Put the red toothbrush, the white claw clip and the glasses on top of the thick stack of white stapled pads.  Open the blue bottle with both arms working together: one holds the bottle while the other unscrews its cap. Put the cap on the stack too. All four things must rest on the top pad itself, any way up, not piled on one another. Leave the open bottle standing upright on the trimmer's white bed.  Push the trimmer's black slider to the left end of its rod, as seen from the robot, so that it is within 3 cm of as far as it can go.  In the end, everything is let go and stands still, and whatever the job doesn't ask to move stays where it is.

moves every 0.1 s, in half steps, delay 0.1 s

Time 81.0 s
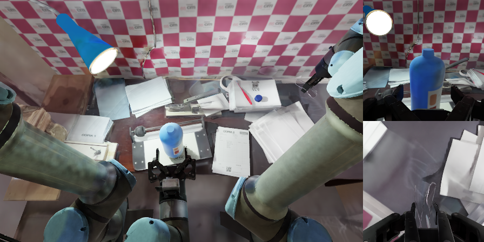C564 R635669377501600502416502446033 L488642299494525597600500507088

R397486503506546500490
R399488500504546501490
R403490496504544501490
R410490494503540500490
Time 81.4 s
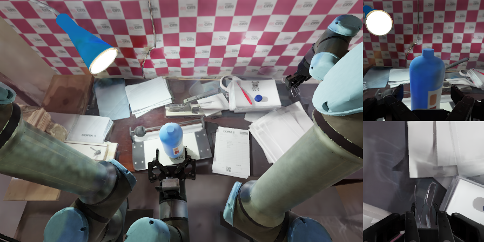C564 R616666378502600505404503473033 L488642299494525597600500507088

R418490490503536500490
R431492491502532501490
R441496492503528503490
R456498493502520501490
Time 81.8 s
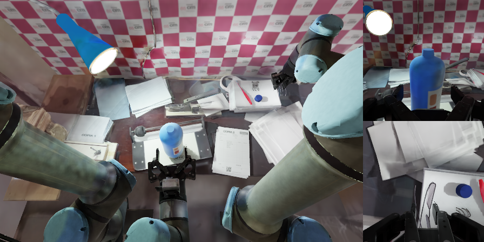C564 R603664376503600506400503495033 L488642299494525597600500507088

R471500494502512501490
R489500498
R497502497
hold
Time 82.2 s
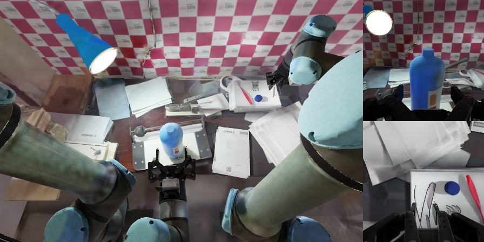C564 R600664376503600506400503500033 L488642299494525597600500507088

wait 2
R498510499
R498518499
R498524499
R498526499
